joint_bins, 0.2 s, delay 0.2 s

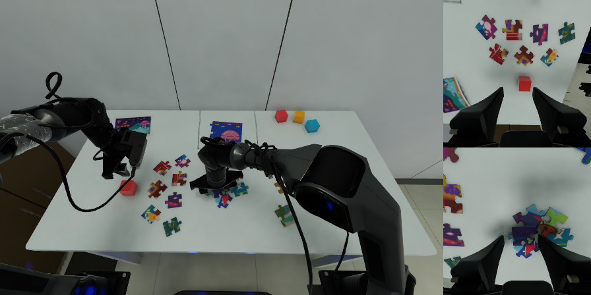R joints 51 126 -90 -3 56 40, 276 18 22, 1 -1 -100, 22 -97 1, 65. L joints -2 96 -66 -1 64 86, 310 288 127, -1 0 -100, -100 -2 1, 56. Camera 9 0 617, 60 1 -80, 0 -100 -1

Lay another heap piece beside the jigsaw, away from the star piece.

128 128 128 128 128 128 167 128 128 128 128 128 128 143
